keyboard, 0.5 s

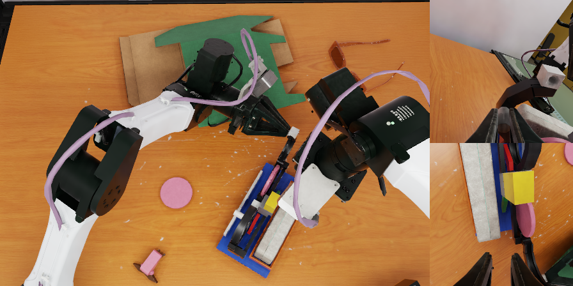R 141 669 222, -26 96 6, -76 -24 60, 18. L 115 720 337, 86 4 -50, -42 -51 -75, 10. Camera 850, -2 92 40, 100 2 0

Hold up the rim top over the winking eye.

R> s1 L> a2 r5 s3 i3 q1 l2 z11
